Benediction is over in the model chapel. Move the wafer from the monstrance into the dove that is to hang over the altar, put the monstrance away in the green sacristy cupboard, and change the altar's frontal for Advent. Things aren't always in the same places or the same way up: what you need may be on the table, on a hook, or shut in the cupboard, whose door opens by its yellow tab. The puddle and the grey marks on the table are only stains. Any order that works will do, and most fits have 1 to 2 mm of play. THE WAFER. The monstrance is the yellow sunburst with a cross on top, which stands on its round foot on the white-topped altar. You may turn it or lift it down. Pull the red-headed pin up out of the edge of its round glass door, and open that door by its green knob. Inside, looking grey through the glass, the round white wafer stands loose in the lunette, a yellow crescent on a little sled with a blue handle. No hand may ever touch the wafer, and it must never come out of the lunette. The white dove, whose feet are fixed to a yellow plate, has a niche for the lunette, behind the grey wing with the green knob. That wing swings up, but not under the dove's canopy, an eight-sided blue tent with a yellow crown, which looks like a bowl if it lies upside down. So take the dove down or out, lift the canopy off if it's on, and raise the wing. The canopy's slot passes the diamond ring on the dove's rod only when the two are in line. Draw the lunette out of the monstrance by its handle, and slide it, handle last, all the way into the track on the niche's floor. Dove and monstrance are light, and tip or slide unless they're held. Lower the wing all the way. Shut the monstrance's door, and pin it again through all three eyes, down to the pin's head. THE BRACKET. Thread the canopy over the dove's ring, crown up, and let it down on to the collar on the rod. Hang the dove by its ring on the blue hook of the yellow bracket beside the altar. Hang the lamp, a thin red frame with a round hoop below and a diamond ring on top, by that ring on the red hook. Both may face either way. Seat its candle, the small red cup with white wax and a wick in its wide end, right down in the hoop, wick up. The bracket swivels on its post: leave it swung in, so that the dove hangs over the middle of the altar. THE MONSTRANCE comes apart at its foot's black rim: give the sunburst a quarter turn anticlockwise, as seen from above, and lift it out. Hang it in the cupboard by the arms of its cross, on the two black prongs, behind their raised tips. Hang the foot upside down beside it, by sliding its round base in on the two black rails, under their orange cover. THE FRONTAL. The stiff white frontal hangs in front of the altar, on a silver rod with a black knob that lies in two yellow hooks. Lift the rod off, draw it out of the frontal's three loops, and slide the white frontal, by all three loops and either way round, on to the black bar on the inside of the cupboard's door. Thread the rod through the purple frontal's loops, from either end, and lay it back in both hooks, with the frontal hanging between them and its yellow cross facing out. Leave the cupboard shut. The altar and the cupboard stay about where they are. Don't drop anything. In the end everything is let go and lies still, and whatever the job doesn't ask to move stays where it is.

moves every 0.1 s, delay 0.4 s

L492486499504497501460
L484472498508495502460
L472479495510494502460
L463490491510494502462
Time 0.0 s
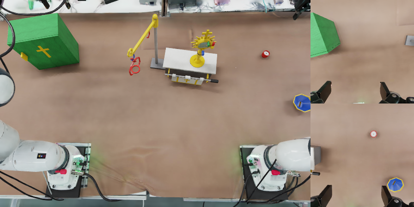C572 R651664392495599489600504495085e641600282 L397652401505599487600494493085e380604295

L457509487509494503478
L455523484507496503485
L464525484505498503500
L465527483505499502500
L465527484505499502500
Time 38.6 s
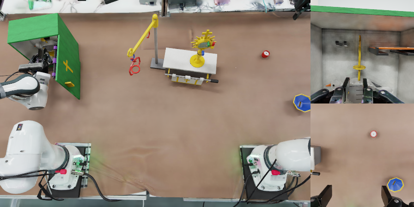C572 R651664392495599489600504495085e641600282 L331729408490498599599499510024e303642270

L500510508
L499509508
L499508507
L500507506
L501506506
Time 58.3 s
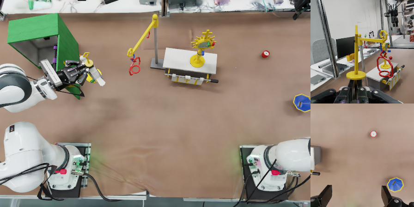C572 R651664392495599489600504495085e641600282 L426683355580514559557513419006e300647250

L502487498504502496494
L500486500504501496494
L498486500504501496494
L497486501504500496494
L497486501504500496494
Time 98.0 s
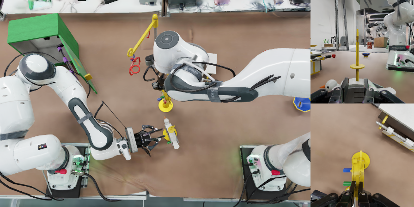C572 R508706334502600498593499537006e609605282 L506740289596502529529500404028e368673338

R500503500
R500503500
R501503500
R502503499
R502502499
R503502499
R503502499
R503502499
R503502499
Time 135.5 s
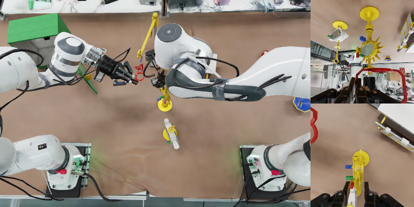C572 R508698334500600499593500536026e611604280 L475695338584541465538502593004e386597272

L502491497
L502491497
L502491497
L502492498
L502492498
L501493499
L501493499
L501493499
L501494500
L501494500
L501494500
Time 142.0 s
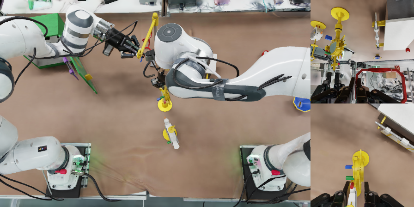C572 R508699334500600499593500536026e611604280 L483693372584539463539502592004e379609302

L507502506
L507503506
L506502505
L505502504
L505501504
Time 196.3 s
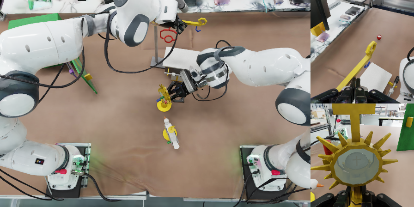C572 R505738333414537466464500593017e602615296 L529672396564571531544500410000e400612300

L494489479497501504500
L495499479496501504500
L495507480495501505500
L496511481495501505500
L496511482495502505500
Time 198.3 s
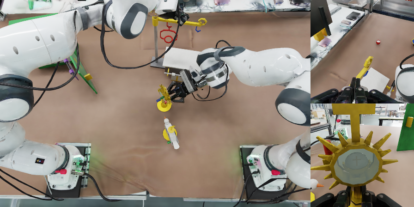C572 R505738333414537466464500593017e602615296 L529659395564570532544500410000e399609297

L497504495
L497504495
L497504495
L497503496
L497501497
L498500498
L498500500
L498500501
L498500501
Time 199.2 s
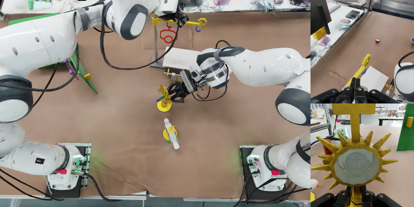C572 R505738333414537466464500593017e602615296 L529660394563571531544500410000e399609296

L498500501
L498500501
L498500502
L498500502
L499500502
hold
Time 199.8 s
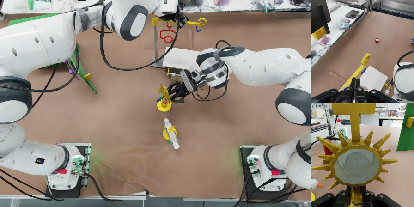C572 R505738333414537466464500593017e602615296 L528661393563571531544500410000e399608295

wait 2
L498499493498500500500e499497496
L496500472493499501500e494490485
L490503441485499504500e489481468
L483509404478499507500e484473448
L473521371472498512500e483468427
L473519400480498511500e486475438
L462536390480496516500e491478426
L452555382477493520500e497485419
L461546410482494516500e499491438
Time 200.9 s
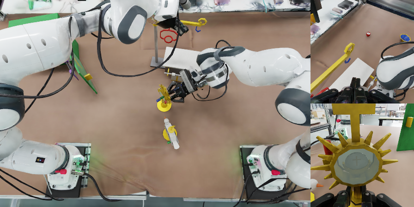C572 R505738333414537466464500593017e602616296 L528662376562577518544485411000e397605289

L452560404480491520500e506496429
L442573403479489524500e514503424
L435580406478487526500e520509422
L439574424483486524500e522513428
L453553453491489518500e519513443
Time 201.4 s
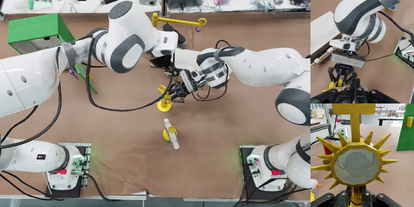C572 R505738333414537466464500593017e602616296 L517676333546589493551467420000e394598265

L473527480498492510500e513510463
L490507496501496505500
L500495502
L505492502
L506492502
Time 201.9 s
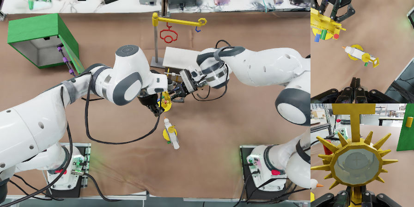C572 R505738333414537466464500593017e602616296 L496703301523593472570464438000e399599244

L506492501
L507492500
L507492500
L507492500
L507492500
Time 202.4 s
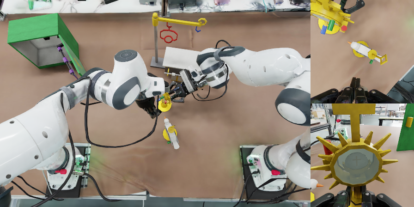C572 R505738333414537466464500593017e601616296 L493706300520594473573467440000e400600240

L507492500
L507492500
L506493500
L504495501
L501498501
hold
L498501501
L498501501
L498501501
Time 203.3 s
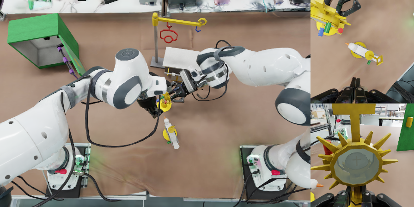C572 R505738333414537466464500593017e601616296 L495703300521594473572467439000e400601239

L498501501
L499501501
L499501501
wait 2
L500502497502501501500e500501495
L505506486507504502500e502505482
L511512471514507503500e503512461
L517520455523511505500e502523436
L519529443533515506500e498537412
L514538438541517506500e491553391
L507545441548519504500e480571379
L500546451553521501500e467588376
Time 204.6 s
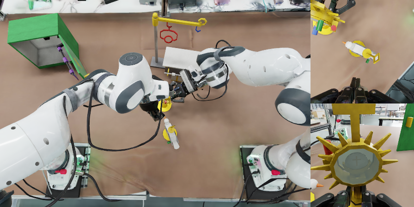C572 R505738333414537466464500593017e601616296 L498705295518595475570470435000e401602235

L495543464555522498500e454603383
L494535478555522494500e443615397
L495523491553522491500e436621416
L498510501550522488500e433621436
L501497507545521487500e435614456
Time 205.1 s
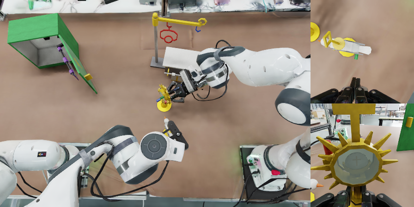C572 R505738333414537466464500593017e601616296 L504721267509598515550509414000e397619205

L504486509539519487500e440601474
L506478507531516487500e449581487
L507475504521513489500e461557495
L506476501512509491500e473532499
L505478498505506493500
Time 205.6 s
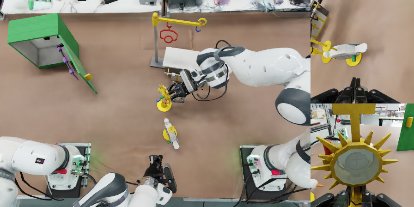C572 R505738333414537466464500593017e601616296 L501736260524574563529557423000e379655178

L503480496501505495500
L502483494499504495500
L502484494499504495500
L501484494499504496500
L501485493499504496500
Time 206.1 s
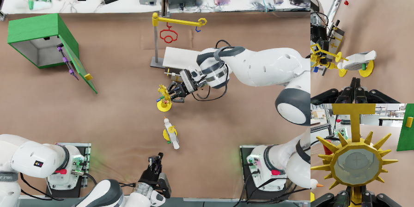C572 R505738333414537466464500593017e601616296 L502734263535555576525572436000e370675175

L501485493499504496500
L501485493499504496500
L501485493499504496500
L501485493499504496500
L500487494499503496500
L498491495499502498500
L498495497
L499498498
hold
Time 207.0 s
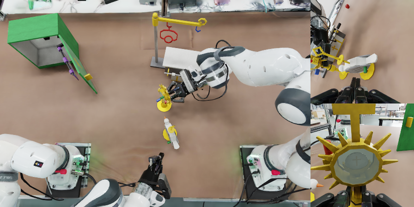C572 R505738333414537466464500593017e601616296 L503732262538554575526572435000e369675175

hold
hold
L487509498499501501526
L475517496499501501526
L473519495499501501525
L476523499499501500512e485488503
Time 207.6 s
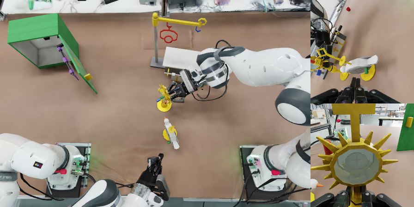C572 R505738333414537466464500593017e601616296 L503730261540553575527571435000e367675176

L483525503e496486501
L497526511
L508527517
L519525520
L525524520498498501500
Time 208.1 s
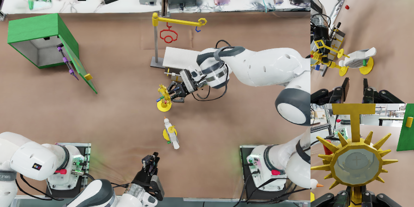C572 R505738333414537466464500593017e601616296 L497734261540553575526571435026e362675176

L527523515497499502500
L527521509497500502500e547489499
L524518505497501502500e540488501
L519516502497501502500
L515515499498501503500
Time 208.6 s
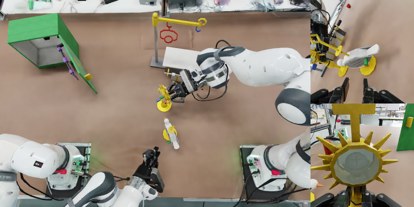C572 R505738333414537466464500593017e601616296 L498740269541552576528572436026e369674175

L513514498498501503500
L513513498499501503500
L513513499499501503500
L513512501499501503500e524489503
L512511500e521489503
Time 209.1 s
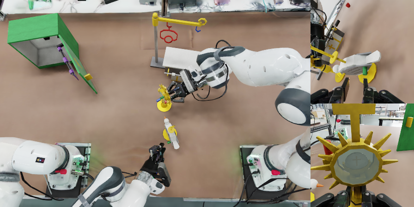C572 R505738333414537466464500593017e601616296 L505743273540552575529571435026e381674175

L510511499
L507510496
L506510494
L505509494
L505509494
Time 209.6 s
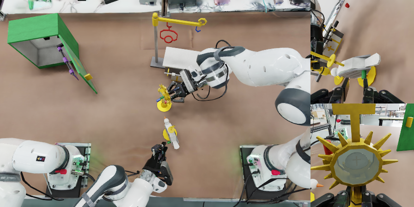C572 R505738333414537466464500593017e601616296 L507744274540552575528571436026e384674175

L505509494
L505509495
L505509495
L505508496
L504507497
L504506497
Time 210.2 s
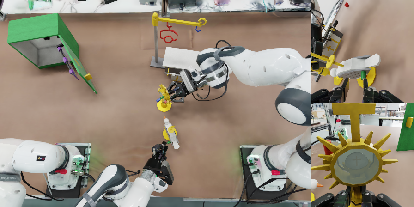C572 R505738333414537466464500593017e601616296 L508744274540553575527571435026e385673176

L503505497
L503504498
L502504498
L502504498
L502504499
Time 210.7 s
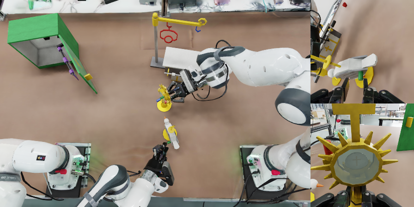C572 R505738333414537466464500593017e601616296 L508745274540553575526571435026e386672176

L502503499
L502503499
L502503498
L502503498
L502503498
L502503498
L502503498
L502503499
L501503500
L500502500
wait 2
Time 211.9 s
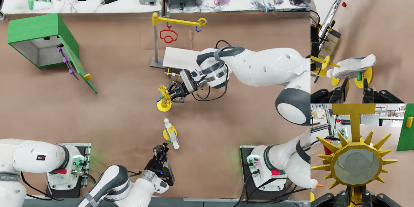C572 R505738333414537466464500593017e601616296 L509746273540554574526571435026e387672176

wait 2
L502504504
L504507508
L506509511
L506510512
L506509511
L505506507
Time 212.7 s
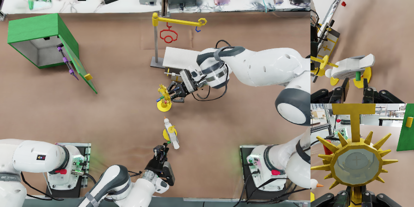C572 R505738333414537466464500593017e601616296 L509747273540554574526571434026e388671176

L504505505501501501500
L503504505
L503505506
L504505507
L503503506
